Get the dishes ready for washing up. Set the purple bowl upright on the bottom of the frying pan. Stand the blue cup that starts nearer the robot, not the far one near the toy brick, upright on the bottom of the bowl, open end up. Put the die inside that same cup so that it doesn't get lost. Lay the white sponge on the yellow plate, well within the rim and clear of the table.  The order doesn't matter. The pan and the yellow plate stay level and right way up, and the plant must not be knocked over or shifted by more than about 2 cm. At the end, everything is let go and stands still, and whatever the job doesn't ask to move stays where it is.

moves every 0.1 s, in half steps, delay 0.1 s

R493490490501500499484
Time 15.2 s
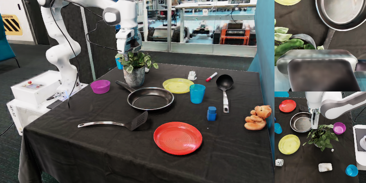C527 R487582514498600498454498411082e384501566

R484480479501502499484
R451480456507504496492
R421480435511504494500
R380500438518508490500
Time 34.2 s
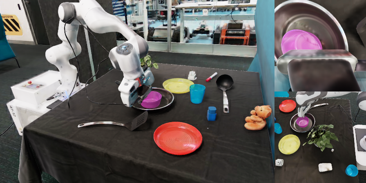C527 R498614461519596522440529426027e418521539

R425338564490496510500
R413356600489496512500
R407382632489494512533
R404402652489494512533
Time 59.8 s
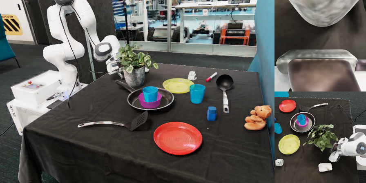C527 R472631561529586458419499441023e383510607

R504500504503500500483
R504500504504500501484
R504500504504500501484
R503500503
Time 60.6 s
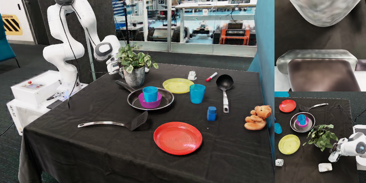C527 R472630561530587460418501442017e383510606

R497446503
R496446504
R496452507
R496466504
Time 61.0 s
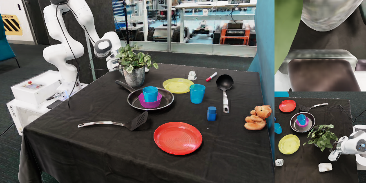C527 R473624561529587461418501442017e377508602

R496476502
R494480500494500500490
R496482499494500500490
R496482499494500500490
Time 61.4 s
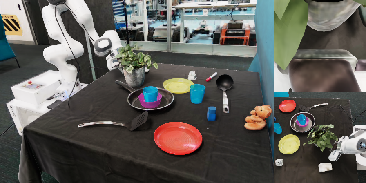C527 R473623561528588461419501442017e375507601

R496482499493500499490
R496482499493500499490
R496484496494500497490
R496486496494500497490
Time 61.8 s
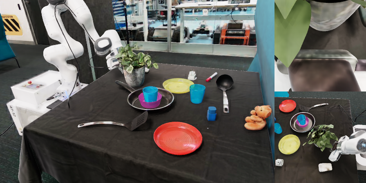C527 R473622562528588461419500441017e374507601

R496492493
R494500494
R493506496
R494508497
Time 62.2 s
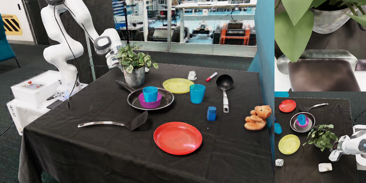C527 R473620561529586459419499441017e371508603

R496508499
R499504501
hold
R503502503
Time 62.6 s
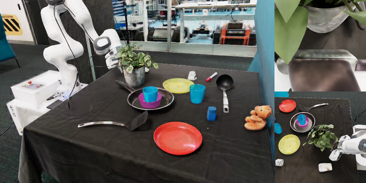C527 R472620561529586459419499442017e371508604

R503502503
R503502503
R503502503
hold
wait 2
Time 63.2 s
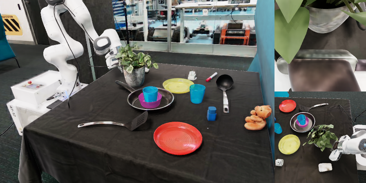C527 R472620561529586459419500441017e370508603

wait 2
R495488509
R489474514
R468440530504500504490
R446410542503500506490
R423370546503498506490
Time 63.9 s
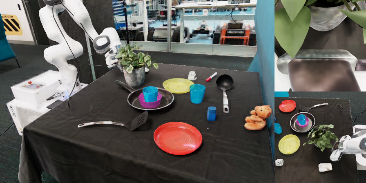C527 R471618563528588462419500442017e365509601

R408340545501498501490
R401330514501498501490
R402332484501498499490
R419352431504498501490
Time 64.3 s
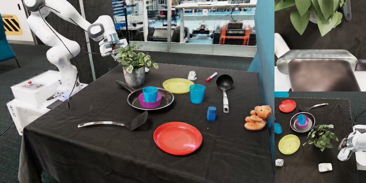C527 R461599570524591466419499441017e338515596

R437372393507500504490
R464398355512500508490
R485412331510500513490
R510426313510502515490
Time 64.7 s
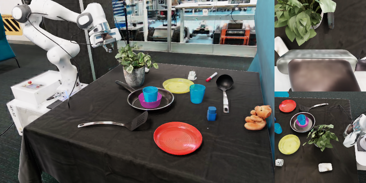C527 R452582556525593472421503439017e323525595

R527438307510502521490
R552450306513502524490
R572460306513502527490
R595470308515502528490
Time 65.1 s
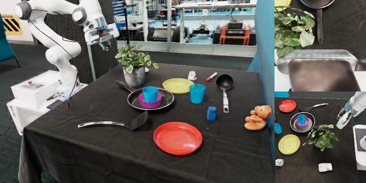C527 R453572532524595479422506438017e334517594

R609476308513502529490
R623482316513500529490
R632486322512500528490
R642494331513500527490
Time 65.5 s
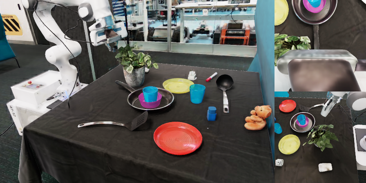C527 R469569505516598487422504438017e362504577

R649504341513500524490
R652526355515500522490
R654546365515500519490
R642582384515500519490
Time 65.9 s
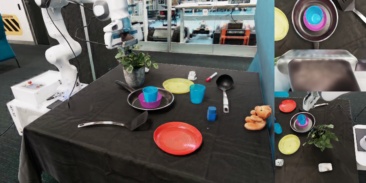C527 R490571486508599493422502437017e389504560

R628610395513500518490
R597632416510500515490
R572642433509500514490
R544626451507502510490
